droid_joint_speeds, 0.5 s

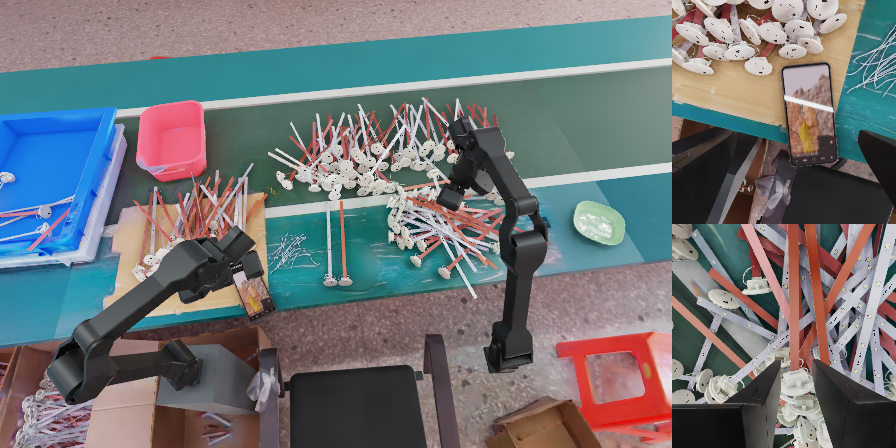R joints 9 125 123 -81 2 131, 444 -332 132, 12 -1 -99, -85 52 -11, 22. L joints -44 71 65 -76 -15 -63, 188 279 158, 28 9 -96, 35 -94 2, 85. Camera -140 21 976, 50 -1 -87, -4 -100 -1

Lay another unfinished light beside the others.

[0.01, -0.02, -0.34, 0.32, 0.00, 0.01, 0.75, 0.00, 0.00, 0.00, 0.00, 0.00, 0.00, 0.00]
